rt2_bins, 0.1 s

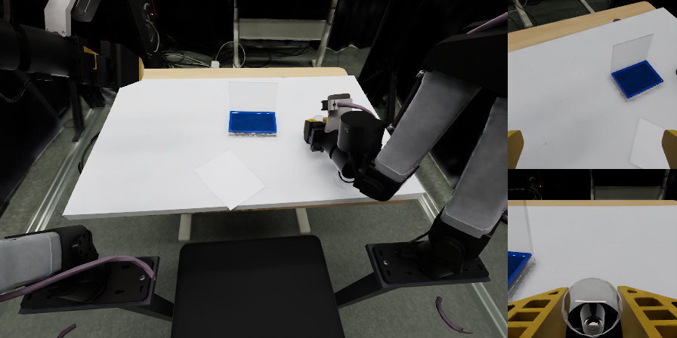R 341 -162 59, 97 10 -24, 11 -99 1, 32. L 307 254 233, 66 -51 -55, -52 -84 17, 94. Camera -100 48 462, 59 -7 -80, -7 -100 3

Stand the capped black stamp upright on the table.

0 126 126 125 126 131 128 131 128 128 128 128 128 128 0
